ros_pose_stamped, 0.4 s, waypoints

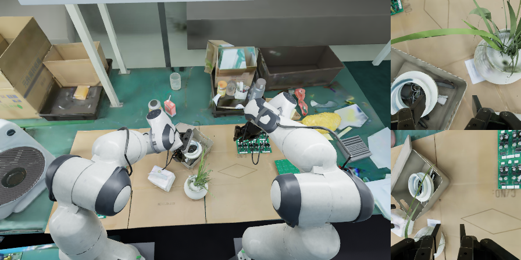R 502 -259 240, 3 42 -91, -6 -91 -42, 30. L 473 12 147, -9 -34 -93, -94 33 -3, 70. Camera -84 -9 1210, 56 -3 -83, -5 -100 0
right_pose: {position: {x: 0.5016, y: -0.2589, z: 0.2403}, orientation: {x: -0.976, y: 0.033, z: -0.008, w: 0.214}}
right_gripper: {position: 0.0298}
left_pose: {position: {x: 0.4734, y: 0.0121, z: 0.1475}, orientation: {x: 0.566, y: -0.804, z: 0.116, w: 0.139}}
left_gripper: {position: 0.0696}

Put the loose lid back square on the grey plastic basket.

right_pose: {position: {x: 0.5015, y: -0.2589, z: 0.2403}, orientation: {x: -0.976, y: 0.033, z: -0.008, w: 0.214}}
right_gripper: {position: 0.0295}
left_pose: {position: {x: 0.3736, y: 0.0735, z: 0.1490}, orientation: {x: 0.658, y: -0.706, z: 0.177, w: 0.191}}
left_gripper: {position: 0.0702}
